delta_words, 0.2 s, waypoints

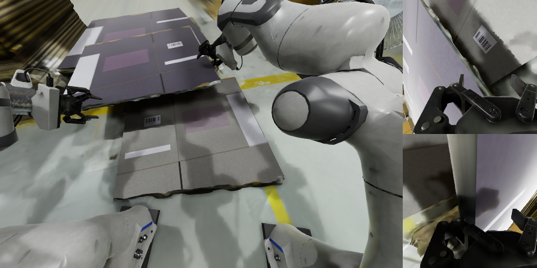R -7 362 695, -69 67 28, -72 -67 -18, 88. L -483 365 361, 38 76 53, -45 65 -61, 87. Camera 605, -4 86 50, 100 5 0

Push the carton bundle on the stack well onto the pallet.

R right 0 tipaway 0 L right 66 up 2 away 11 ccw 5 tipright 1 close 1
